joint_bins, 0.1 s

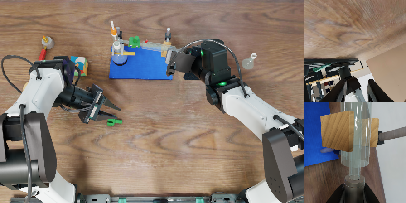R joints 20 100 55 12 -6 -65, 453 -75 149, 75 36 -55, 64 -22 74, 18. L joints 2 104 66 -71 51 -39, 262 134 133, -16 -78 -60, 82 -44 36, 24. Camera 31 33 906, 32 -1 -95, -1 -100 1

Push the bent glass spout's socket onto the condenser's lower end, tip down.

128 128 128 128 128 128 84 128 128 128 128 128 128 67
